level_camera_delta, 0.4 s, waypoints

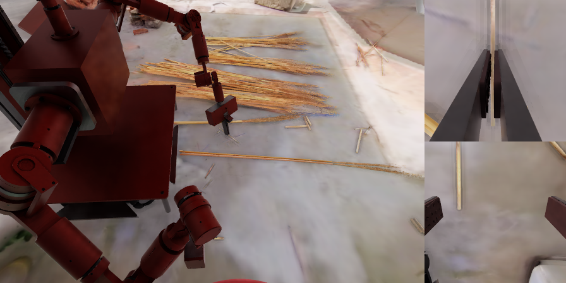R -40 733 208, 3 100 -1, 6 -2 -100, 94. L 74 924 813, 21 95 -22, -72 0 -70, 3. Camera 951, 0 78 63, 100 0 0

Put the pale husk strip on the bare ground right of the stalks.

R500500500 L504456386474457517497
